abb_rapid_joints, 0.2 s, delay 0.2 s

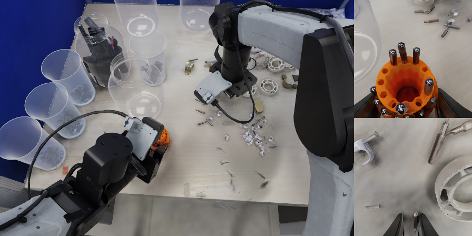R joints 18 128 96 -59 5 -112, 403 -110 14, 2 -8 -100, 76 64 -4, 16. L joints -34 67 6 26 -4 -3, 244 77 42, 71 -40 -57, -49 -87 0, 53. Camera 51 4 564, 44 4 -90, 5 -100 -2
T_ROB_R: MoveAbsJ [18.4,127.8,96.5,-59.1,4.9,-111.7], vmax, fine, tool0;
T_ROB_R: g_MoveTo 15.6;
T_ROB_L: MoveAbsJ [-34.3,67.4,6.1,26.4,-4.0,-2.5], vmax, fine, tool0;
T_ROB_L: g_MoveTo 53.2;

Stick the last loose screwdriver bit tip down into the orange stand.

T_ROB_R: MoveAbsJ [18.5,128.1,96.2,-57.3,4.9,-111.6], vmax, fine, tool0;
T_ROB_R: g_MoveTo 0.0;
T_ROB_L: g_MoveTo 42.5;
